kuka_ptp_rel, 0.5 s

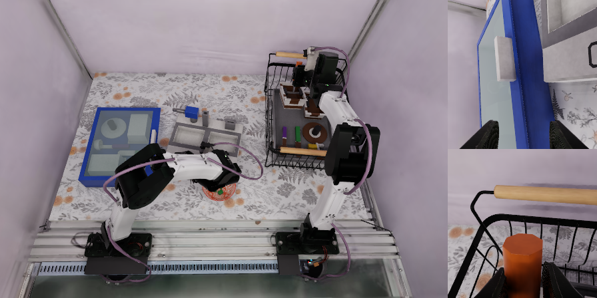R joints -3 110 89 -6 -13 1, 572 -304 234, 87 16 -46, 13 -99 -11, 21. L joints -62 117 77 -79 -61 -48, 264 120 121, 66 62 -43, -12 -47 -87, 35. Camera -165 8 937, 50 -4 -87, -2 -100 4

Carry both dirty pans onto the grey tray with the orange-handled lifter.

R: PTP_REL {A1 0.12, A2 2.50, A3 -4.36, A4 5.81, A5 0.53, A6 -0.09}
R: GRIP(10.2)
L: PTP_REL {A1 3.29, A2 -0.68, A3 -8.63, A4 2.89, A5 -3.35, A6 -0.99}
L: GRIP(33.6)
